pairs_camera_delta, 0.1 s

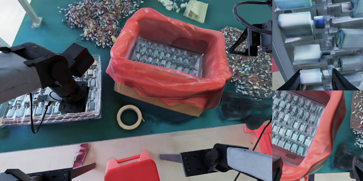R 316 -116 345, -10 -2 100, 99 -7 9, 98. L -198 54 463, -7 45 89, 0 -89 45, 42. Camera 547, 6 -45 -89

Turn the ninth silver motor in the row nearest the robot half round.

R: position x=+0 y=+0 z=+0 | L: position x=+0 y=-16 z=-26 rotation rx=+1.2 ry=+0.6 rz=+0.7 grip=-1
